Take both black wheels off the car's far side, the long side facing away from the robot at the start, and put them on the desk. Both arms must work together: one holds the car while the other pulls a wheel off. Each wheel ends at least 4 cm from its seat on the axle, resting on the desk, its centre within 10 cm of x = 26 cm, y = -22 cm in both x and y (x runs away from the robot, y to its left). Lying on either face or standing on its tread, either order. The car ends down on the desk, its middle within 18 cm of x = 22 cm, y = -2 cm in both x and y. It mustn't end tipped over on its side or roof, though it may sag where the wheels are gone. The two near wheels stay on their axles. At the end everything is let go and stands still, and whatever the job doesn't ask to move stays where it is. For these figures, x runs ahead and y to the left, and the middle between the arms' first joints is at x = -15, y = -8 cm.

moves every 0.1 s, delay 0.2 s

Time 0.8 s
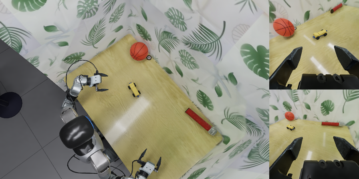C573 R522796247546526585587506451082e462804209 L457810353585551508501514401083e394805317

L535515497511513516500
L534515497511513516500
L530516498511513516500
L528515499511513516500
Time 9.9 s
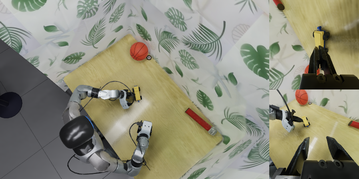C573 R512800291513560579597508478044e493791227 L496829339569570518429570500000e418792334

hold
L500499502499500503540
L500499503496499506540
L500500505492498512540
L500501507490497516520
L500502507488497518507
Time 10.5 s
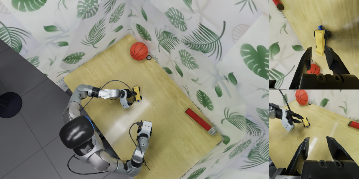C573 R512799291513560579597507478044e493791227 L496828339566573517426567499037e419791334

L498503507488497518500
L497504505491498513500
L498503505491498513500
L498502505490497514500
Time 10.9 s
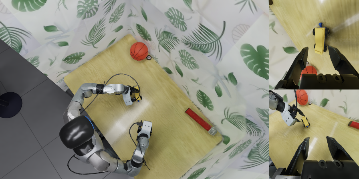C573 R512799291513560579597507478044e493791227 L497827342550586509414551489050e427786335

L499501503492498512500
L496504504493498511500
L497503504494499510500
L498502502495499507500
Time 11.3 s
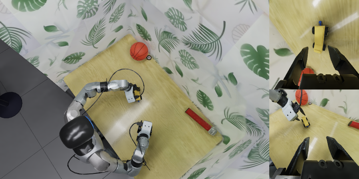C573 R512800291513560579597507478044e493791227 L497827344538592503409538483050e433782334

L497502501497499504500
L498501500
hold
hold
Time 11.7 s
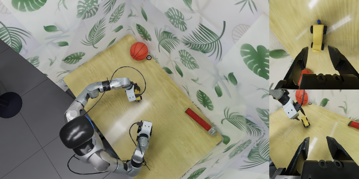C573 R512800291513560579597507478044e493791227 L497827345533594500407533481050e436781333

hold
hold
hold
hold
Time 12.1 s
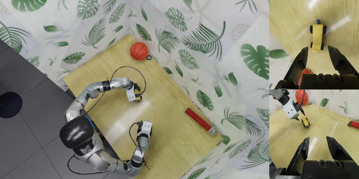C573 R512800291513560579597507478044e493791227 L497827345533595499407532481050e436781333

L504508499
L508514499
L508516500
L505514504
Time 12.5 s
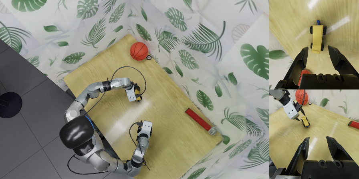C573 R512800291513560579597507478044e493791227 L498829343533594497407532481050e438781331

L503513504
L503511503
L501508503
L501507504
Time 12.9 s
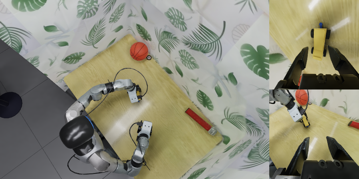C573 R512800291513560579597507478044e493791227 L500834343533594497407532480050e442782328

L501507503
L501509502
L500509503
L500507503
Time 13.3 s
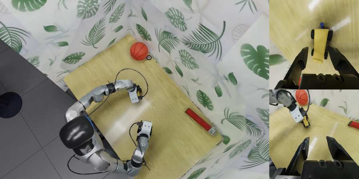C573 R512800291513560579597507478044e493791227 L501836343533594498407532480050e444782326

L499504503502500501460
L498503504502500501460
L498501503502500501464
L498502503501500501468
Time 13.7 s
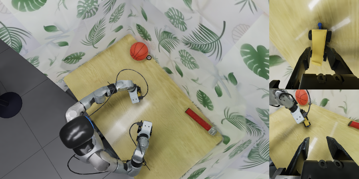C573 R512800291513560579597507478044e493791227 L502837343533594498407532480034e446781324

L498502502501501501468
L498502501501501501468
L498501502
hold
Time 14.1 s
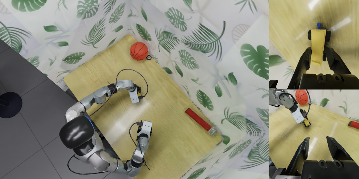C573 R512800291513560579597507478044e493791227 L502837344533594498407532480034e447781324

hold
hold
hold
hold
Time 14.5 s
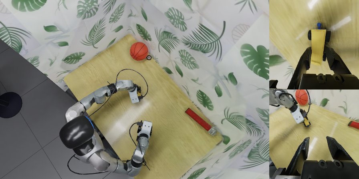C573 R512800291513560579597507478044e493791227 L502837344533594499407532482034e446781324

L499501500500499500514
L500501500500499500509
L500501499500500500507e501500499
L502499498
L502497500
L503496500
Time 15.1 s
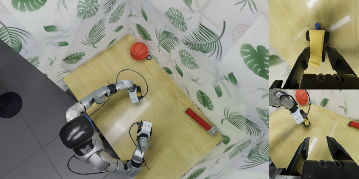C573 R512800291513560579597507478044e493791227 L500838344531595500407531481042e446781324

L503499500499500498500
L502502500499499497500
L501506501
L501506501e505500494
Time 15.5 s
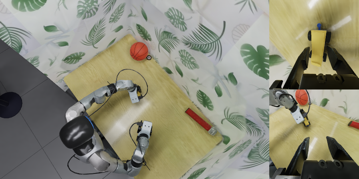C573 R512800291513560579597507478044e493791227 L501838344533594499407533481042e447781324

L500506499
L498503503
L499501501500500501460
L500500500500501501460
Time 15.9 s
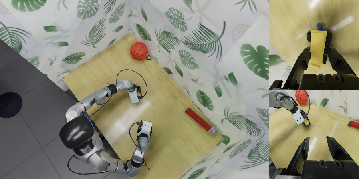C573 R512800291513560579597507478044e493791227 L501839344535594499408534480042e447781323

L500501501500501501467
L500501501500501501467
L500500501500500501467
hold
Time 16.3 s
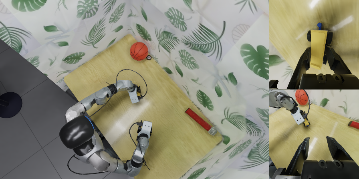C573 R512800291513560579597507478044e493791227 L501839344535594499408534480035e448781322

hold
hold
hold
hold
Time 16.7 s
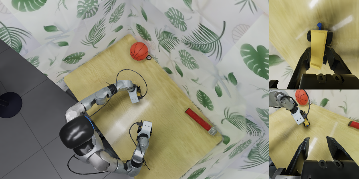C573 R512800291513560579597507478044e494791227 L501839344534594499408533480035e445782325

R498500504499499501500 L499490496502502496490
R497500508497498501500 L497480492503504492490
R495501513495495503500 L499472485506508485490
R492504516493493505500 L507470474506512481490
R491505519491493505500 L507473479507512478490
R490505522490492506500 L507477485508511478490
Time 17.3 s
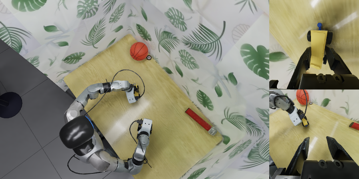C573 R512799295509563577598508482044e496788231 L499834342544590502411544489035e433784333

R489508521490492506500 L507480489508511477490
R490510520491493506500 L507482490509511477490
R490511519492494504500 L506483492509511477490
R492510518494495503500e505485513 L506483492509511477490
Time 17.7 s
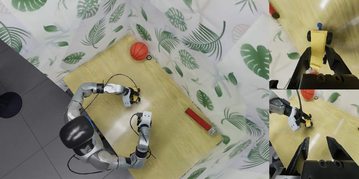C573 R508800303498571570599513490044e500782238 L499830338563577502423563505035e424786336

R493511515495496502500e504487508 L506483493509511477490
R492511513496496503500 L505484493509511478490
R490511512498497502500 L504484493509511478490
R491509511499497502500 L503485493510511478490
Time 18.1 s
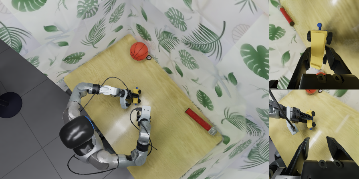C573 R507804308493576565599515493044e501778242 L500827334580560499442578522035e418788336

R494507510e501496504 L502486492510511478490
R496508508499499500500e501494503 L501487492509511478490
R494506508 L500488493509511479490
R493505509500498501500 L500489495510510479490
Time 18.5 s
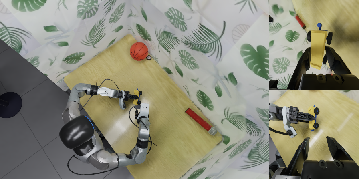C573 R505808310491577563599516494044e501778244 L501823331592539492467587536035e415790335

R493503508 L500489494510510479490
R495503507 L500490494509509480490
R497500506 L499493498506506486490
R498501505500499500500e501494502 L498493498506505487490
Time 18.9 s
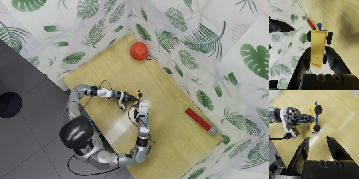C573 R502811312489578562598518496044e501778245 L502820328597518482493588548035e414792334

R498501505e502494502 L498493498506506485490
R497501504 L499494498506505487490
R495500506 L498495499506505488490
R495500507 L498494499506505488490
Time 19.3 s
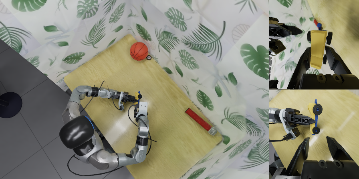C573 R502813312489579561598517495044e501777245 L502819326597504475510584553035e416794333

R496499506 L499495499504503491490
R498498504 L499496501502501495490
R499497502 L499496503
R499497503 L499497502
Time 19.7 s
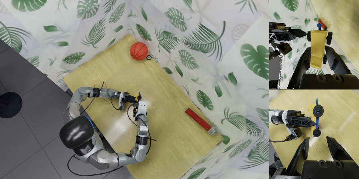C573 R502814313488578561598518496044e501778246 L502818325596497471520581556035e418795332

R499497503 L499497502
R499496503 L499497501
R499496502 L499497502
R499497502 L499497501
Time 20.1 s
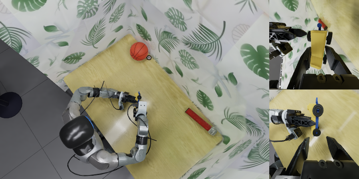C573 R501814313488578561598518496044e501778246 L502818325596497471520580556035e418795332

R499497502 L500498501
R499498501
hold
hold
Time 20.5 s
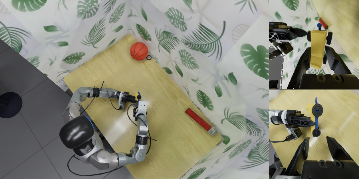C573 R501813314489578562598517496044e500778246 L501817325596496471521580556035e417795332

hold
R497507505500499501500
R496515511501500502500
R498514509
R502513506
R502512504
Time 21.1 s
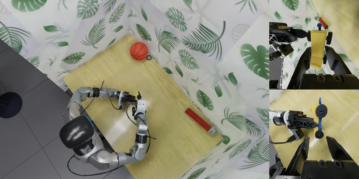C573 R499815316486577563598520498044e500779247 L501817326596496471521580556035e417795332

R502511504
R502509502
R502507500499500500460
R502505500499500500460
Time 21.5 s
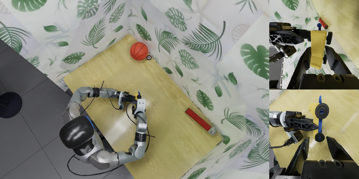C573 R499817318486576563598520497044e499780249 L501817326596496471521580556035e417795332

R500504499499500500471
R499503499499500500476
R499503499500500500476
R499503499500500500476
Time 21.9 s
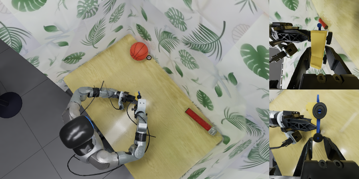C573 R500818318487577563598520496026e499780249 L501817326596496471521580556035e417795332

R500499498
R500496497
R501493494
R501490492
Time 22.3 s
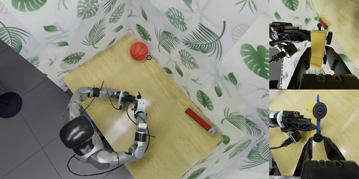C573 R500818318487577563598519497026e499780249 L501817326596496471521580556035e417795332

R502488491
R502487490 L500502503
R501490494
R501494498
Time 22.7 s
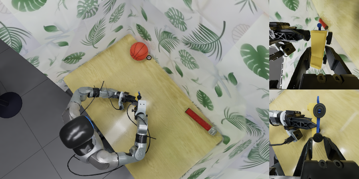C573 R500815315487577562598519497026e500779247 L501817325596496471521580556035e417796332

R501498500
R502498500
R502498500
R502498500
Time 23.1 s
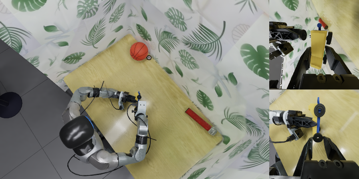C573 R501814315487577563598520497026e500779246 L501817326596496471521580556035e417796332

R502498500
R501498500
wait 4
R511508495496501498490
R521515490493503497490
R532524486490505495490
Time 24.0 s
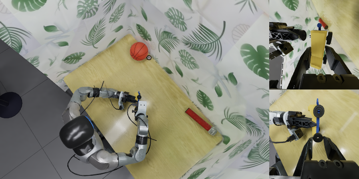C573 R501813314486577563598520497026e500778246 L501817326596496471521580556035e417796332

R535528484489506494490
R536529484488505493490
R526521488491504495490
R523525491491504495490
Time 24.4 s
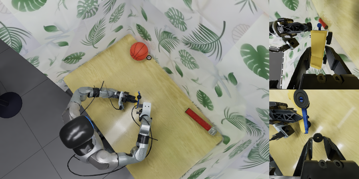C573 R511821310493584554598514490026e501777247 L501817326596496471521580556035e417796332

R519528495491504495490
R520530495490504494490
R520526494491504495490
R515518494493503496490
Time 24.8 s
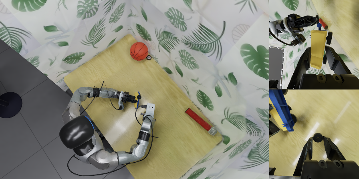C573 R517829309499589546598509484026e500777251 L501817326596496471521580556035e417796332

R512515496494502496490
R509514497495501496490
R508514498495501496490
R508512496495501497490
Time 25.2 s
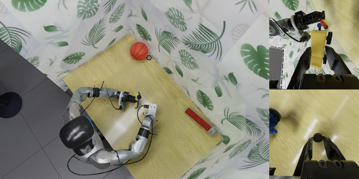C573 R520834308503591541598506481026e498778256 L501817326596496471521580556035e417796332

R508510497496501497490
R507510496497500497490
R505511496497500497490
R504511497497499497490
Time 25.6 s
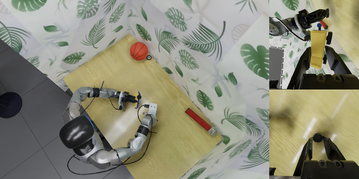C573 R521837308504592538598504479026e496778259 L501817326596496471521580556035e417796332

R502510496497499498518
R504506495497499498518
R503504495498499498515
R503504494497500498500
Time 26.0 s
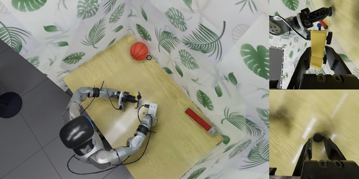C573 R522839309505592538598504479040e495779260 L501817326596496471521580556035e417796332

R502503496
R502503496
R502503496
R501502498
